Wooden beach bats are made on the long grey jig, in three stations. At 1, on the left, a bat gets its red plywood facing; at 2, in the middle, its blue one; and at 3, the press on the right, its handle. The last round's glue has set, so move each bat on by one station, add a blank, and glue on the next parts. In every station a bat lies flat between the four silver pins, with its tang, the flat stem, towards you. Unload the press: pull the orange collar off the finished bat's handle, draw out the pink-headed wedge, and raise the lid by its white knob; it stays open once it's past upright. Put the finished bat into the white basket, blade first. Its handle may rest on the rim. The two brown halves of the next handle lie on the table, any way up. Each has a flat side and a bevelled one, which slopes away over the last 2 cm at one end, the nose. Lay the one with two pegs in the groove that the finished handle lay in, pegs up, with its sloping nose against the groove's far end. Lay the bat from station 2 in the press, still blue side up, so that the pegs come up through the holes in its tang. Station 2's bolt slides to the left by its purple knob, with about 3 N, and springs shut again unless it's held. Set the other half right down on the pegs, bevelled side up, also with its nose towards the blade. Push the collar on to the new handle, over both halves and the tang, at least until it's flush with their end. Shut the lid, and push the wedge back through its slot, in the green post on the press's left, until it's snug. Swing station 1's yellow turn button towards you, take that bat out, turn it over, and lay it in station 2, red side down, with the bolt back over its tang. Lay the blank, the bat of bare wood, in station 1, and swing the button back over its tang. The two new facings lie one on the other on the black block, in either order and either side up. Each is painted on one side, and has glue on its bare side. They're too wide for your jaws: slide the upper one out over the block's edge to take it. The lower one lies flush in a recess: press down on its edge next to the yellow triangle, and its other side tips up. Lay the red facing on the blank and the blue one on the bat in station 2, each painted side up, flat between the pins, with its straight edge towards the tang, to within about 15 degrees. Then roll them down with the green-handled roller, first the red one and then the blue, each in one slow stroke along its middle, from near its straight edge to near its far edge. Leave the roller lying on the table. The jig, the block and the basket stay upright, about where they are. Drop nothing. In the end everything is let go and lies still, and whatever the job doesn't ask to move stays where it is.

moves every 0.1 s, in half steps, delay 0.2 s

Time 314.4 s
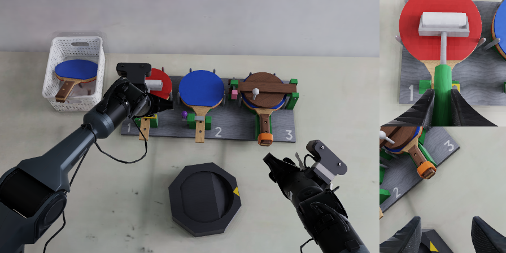C562 R551692323503581559573538444048 L469707375504590544600499494018

L489512523
L491512523502500504490
L491512523502500504490
L491512523502500504490
L491512523504500504490
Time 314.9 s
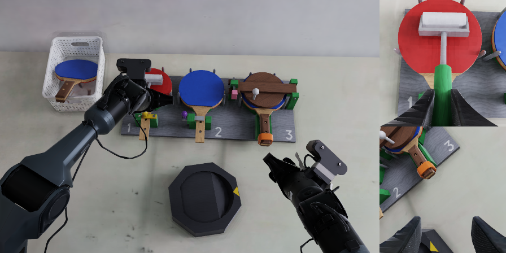C562 R551692323503581559573538444048 L469708380504588547600498494018

L491512523
L491510523504498504490
L491510523
L489510523502498504490
L491508517
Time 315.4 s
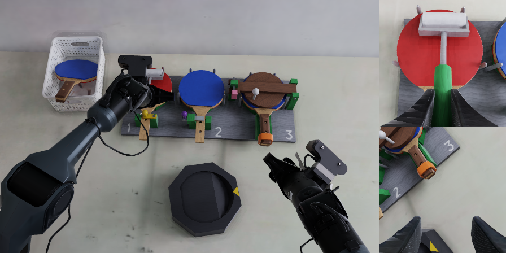C562 R551692323503581559573538444048 L469709384504587550600499493018

L491506511
L490500507
L492498505
L494484502
L498470498502498504490
